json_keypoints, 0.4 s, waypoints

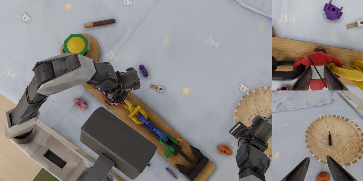R 431 -317 152, 45 -3 -89, -9 -100 -1, 40. L 278 145 51, 0 0 -100, 8 -100 0, 27. Camera 167 -38 1190, 15 11 -98, 58 -82 0
{"right": {"points": [376.7, -313.5, 258.6, 433.7, -287.5, 152.0, 428.5, -346.9, 151.4]}, "left": {"points": [277.3, 145.1, 171.2, 279.9, 121.7, 51.2, 275.9, 168.1, 51.2]}}

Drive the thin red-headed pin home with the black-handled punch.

{"right": {"points": [436.3, -379.6, 194.7, 493.6, -359.9, 86.8, 479.8, -418.3, 85.6]}, "left": {"points": [277.3, 145.1, 171.2, 278.7, 135.0, 51.2, 277.0, 154.9, 51.1]}}
